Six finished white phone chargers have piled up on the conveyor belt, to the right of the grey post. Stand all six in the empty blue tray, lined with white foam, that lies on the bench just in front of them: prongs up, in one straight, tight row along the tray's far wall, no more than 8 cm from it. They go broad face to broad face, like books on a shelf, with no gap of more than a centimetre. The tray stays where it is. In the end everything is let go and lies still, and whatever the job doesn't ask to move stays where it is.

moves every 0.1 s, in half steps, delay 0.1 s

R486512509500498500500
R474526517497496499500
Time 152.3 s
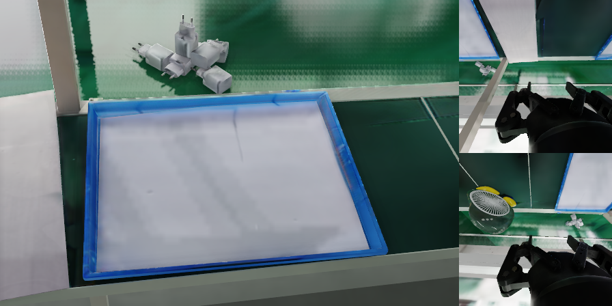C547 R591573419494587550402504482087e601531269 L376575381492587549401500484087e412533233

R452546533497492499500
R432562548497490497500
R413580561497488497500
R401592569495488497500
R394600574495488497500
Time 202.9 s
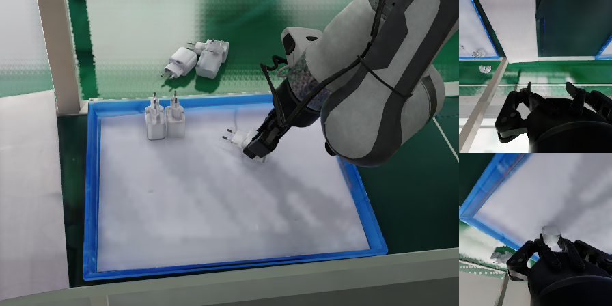C547 R523668420462591519458502409039e584520374 L376575381492587549401500484087e412533233

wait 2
R502504499
R502510499
R502508499
R499508498
R498504501
hold
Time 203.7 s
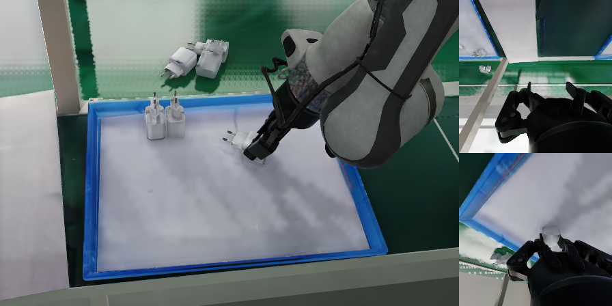C547 R523669420462591519458501409039e584521375 L376575381492587549401500484087e412533233

R501500502500500500526
R501500502500500500526
R500500500500500500526
R500502500500500500518
R502502499500500500509
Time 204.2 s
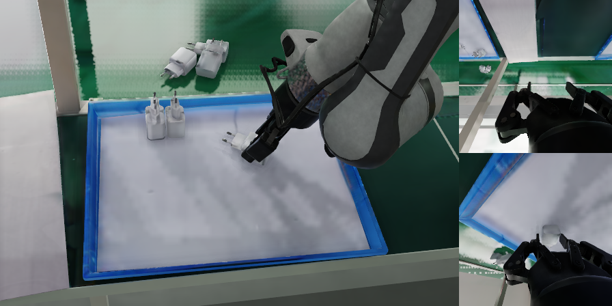C547 R523669420462591519458501409064e584521375 L376575381492587549401500484087e412533233

hold
R501500497497500492500
R501498497494500487500
R501498497488500477500
R504492499485502467500
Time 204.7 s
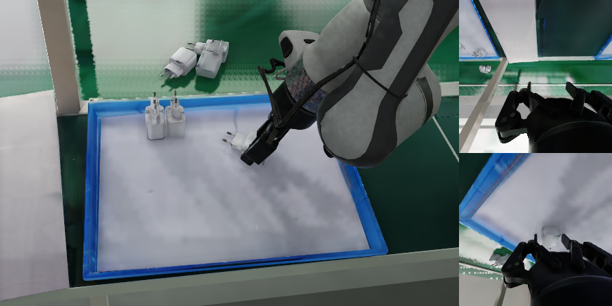C547 R523671419466592517459501409064e583520374 L376575381492587549401500484087e412533233

R504484499482504460500
R503476497480504454500
R504474494480504452500
R507474496479506450500
R509478497479506450500
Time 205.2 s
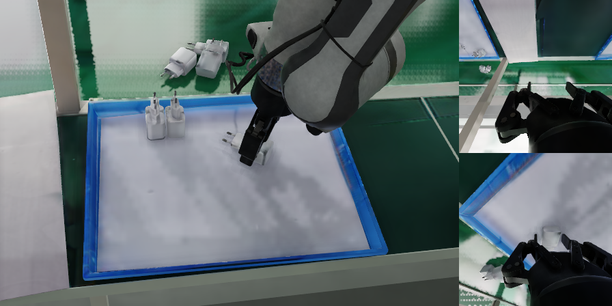C547 R523670419491600504460500408064e579518369 L376575381492587549401500484087e412533233

R509482497477508451500
R510486499479508450500
R511492501477508451500
R509498503477506451500
R511502507479506450500
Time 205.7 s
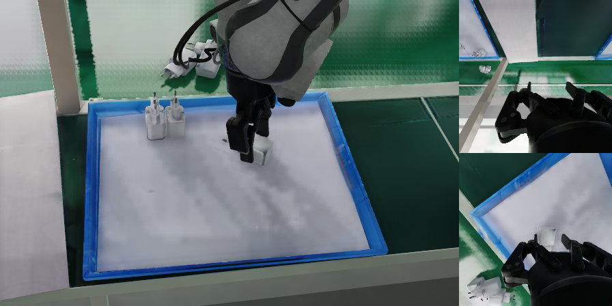C547 R524668417521597489460499408064e572520370 L376575381492587549401500484087e412533233

R510504511482506451500
R511504513483506451500
R512504517487506454500
R511502520488506458500
R511500521491504461500
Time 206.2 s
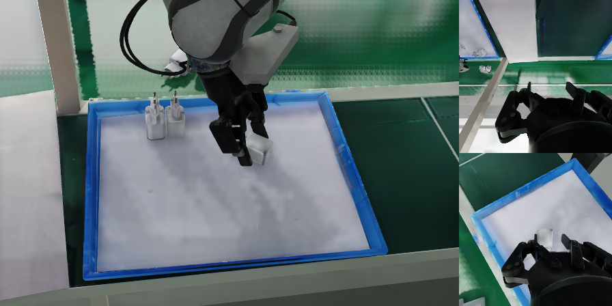C547 R524669415544587476459496409064e564529378 L376575381492587549401500484087e412533233

R511496521492504465500
R511494521496504468500
R511492520499504471500
R513488519503504478500
R513486519505504484500
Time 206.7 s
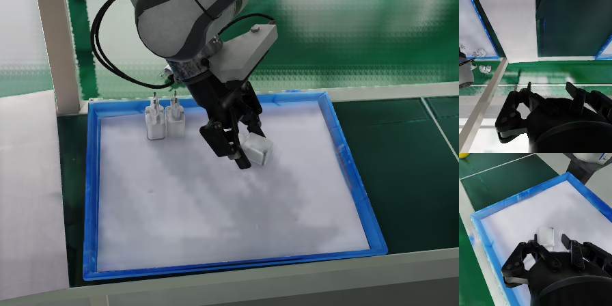C547 R524671416555578470458495409064e558537383 L376575381492587549401500484087e412533233

R515484518506502487500
R515480520507502489500
R516480518507502489500
R511484513506502492500
R507490508504502494460
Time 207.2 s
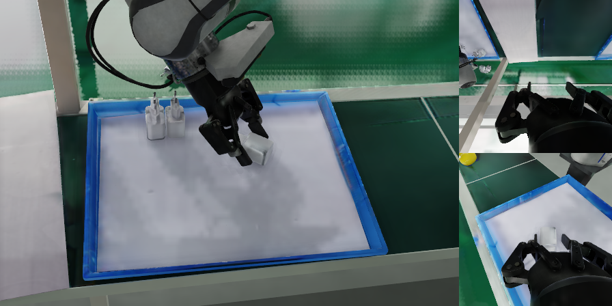C547 R525669418558576471457498410064e557538383 L376575381492587549401500484087e412533233

R505494503503502497460
R502498499501500497460
R501500497500500500460
R499500498500500500460
R499500498500500500461
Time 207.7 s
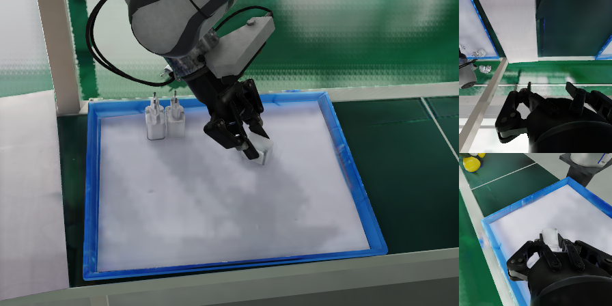C547 R526668418559575471457500410039e557538383 L376575381492587549401500484087e412533233

R499500498500500500461
R499500498500500500461
R499480498
R499460498
R494452500496496514490
R487446500495492529490
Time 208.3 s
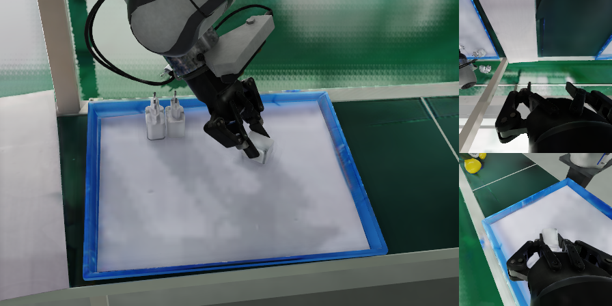C547 R525665419559576472457500409039e559536382 L376575381492587549401500484087e412533233

R480458496490486546490
R481474494488484559490
R485484492490482565490
R487490494493482566490
R487490494494480565490
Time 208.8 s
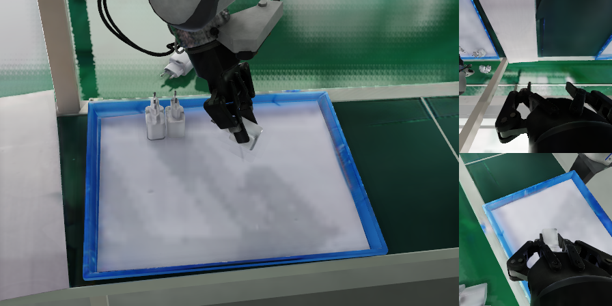C547 R520663421537589472468484407039e566529379 L376575381492587549401500484087e412533233

R484488495496480565490
R482486497500480563490
R481486500504482562490
R482486502506484557490
R484486503508486554490
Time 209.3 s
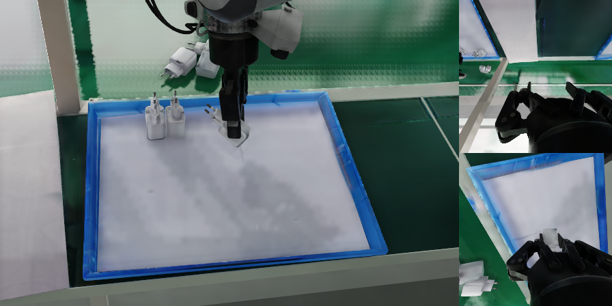C547 R514663422505596473486474404039e576523376 L376575381492587549401500484087e412533233

R485488505508486550490
R486490509510488547490
R487492511510488543490
R487494513511490540490
R487496513511492539490
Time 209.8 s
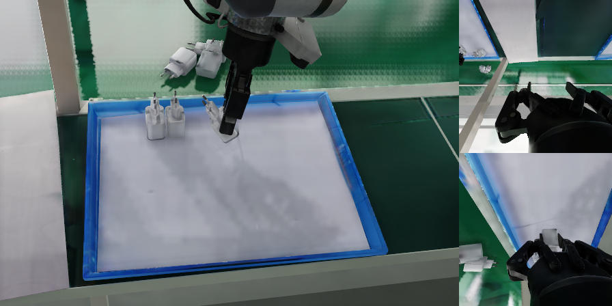C547 R510662424480595475501475403039e584522376 L376575381492587549401500484087e412533233

R485500511510494537490
R485502513510494535490
R484502514511496534490
R482502516511496534490
R482500516511496534490
